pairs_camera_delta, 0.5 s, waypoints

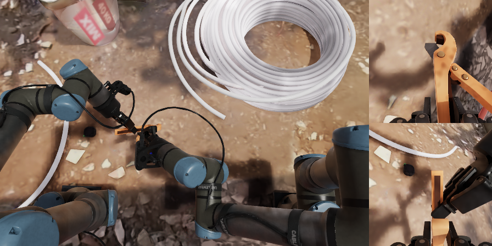R -157 52 835, -59 -27 76, 10 -96 -26, 21. L -204 23 899, 45 59 66, 66 28 -70, 29. Camera 1155, -1 -27 -96

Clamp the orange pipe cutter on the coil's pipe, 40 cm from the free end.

R: position x=+0 y=+0 z=+0 rotation rx=+0.0 ry=+0.1 rz=+0.0 grip=-21 | L: position x=+2 y=+3 z=+3 rotation rx=-0.1 ry=+0.0 rz=+0.0 grip=+1
